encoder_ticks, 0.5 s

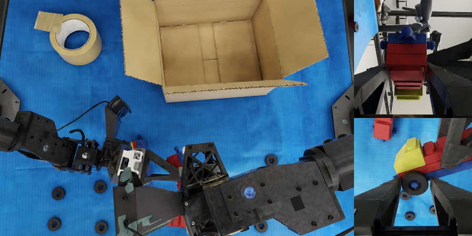R joints 20 20 -17 0 85 14, -159 -34 186, -1 4 -100, 99 12 0, 27. L joints -19 14 46 -11 -60 -85, -125 2 156, -16 -99 -2, 1 -2 100, 31. Camera -135 11 681, 21 -2 -98, 1 -100 2
2277,2276,1850,2045,3018,2202,27,1836,2210,2577,1920,1361,1076,31

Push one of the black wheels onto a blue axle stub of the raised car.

2278,2278,1876,2045,2990,2192,17,1831,2210,2577,1920,1358,1079,20
